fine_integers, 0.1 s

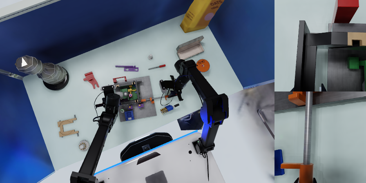R 326 -251 26, -32 52 -79, 86 -19 -47, 14. L 439 56 59, 55 -9 -83, -18 -98 -2, 22. Camera 284 -35 968, 14 -6 -99, -37 -93 0
32642,-25144,2642,-20264,-14407,-587,1358,43912,5587,5915,29585,-2841,8994,2201

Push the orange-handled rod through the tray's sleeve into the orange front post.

32633,-25122,2641,-20264,-14406,-638,0,43638,4566,6023,29179,-3005,8881,2078
